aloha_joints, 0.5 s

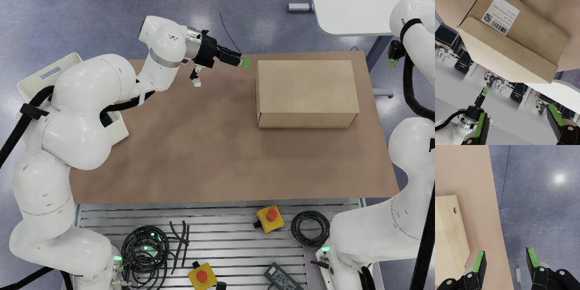R joints -5 1 -15 -110 0 113 -13, 540 -606 218, 0 -3 -100, -8 -100 3, 61. L joints -15 25 -16 -95 -70 129 -108, 583 -97 201, -5 -89 -44, 77 24 -58, 85. Camera -146 3 1177, 40 0 -92, -3 -100 -1
[-0.259, 0.434, -0.288, -1.663, -1.224, 2.254, -1.882, 0.97, -0.090, 0.020, -0.257, -1.918, -0.008, 1.968, -0.226, 0.70]

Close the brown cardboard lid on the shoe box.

[-0.235, 0.382, -0.277, -1.689, -1.218, 2.212, -1.896, 0.97, -0.090, 0.020, -0.257, -1.917, -0.008, 1.968, -0.226, 0.69]
